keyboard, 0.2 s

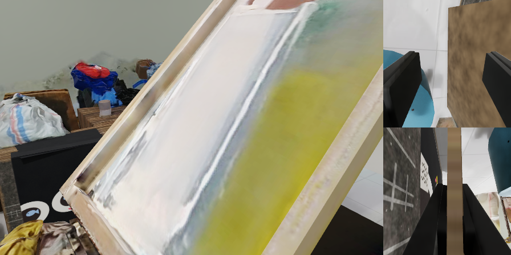R 212 1052 2435, -56 60 -57, 64 -12 -76, 6. L -144 772 1821, -21 95 23, -62 -31 72, 46. Camera 1394, 0 34 94, 100 0 0

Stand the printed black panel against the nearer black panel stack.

R> a2 f1 w3 x6 L> a2 s1
